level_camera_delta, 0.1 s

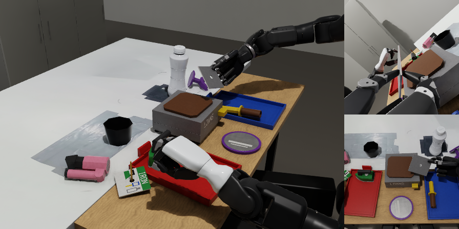R 123 423 1077, -55 -3 -84, -63 68 39, 1, tips 20 80 202, 16 106 199, 3 68 134, -20 76 137, -43 84 138. L -30 489 686, -72 49 49, -40 -87 29, 19, tips 7 93 183, 10 134 180, 20 97 133, 42 104 129, 65 111 125. Camera 578, 0 48 88, 100 -1 0

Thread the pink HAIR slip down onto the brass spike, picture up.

R506507470488501493499t500499500i500501500 L533491510501504511505t500501500
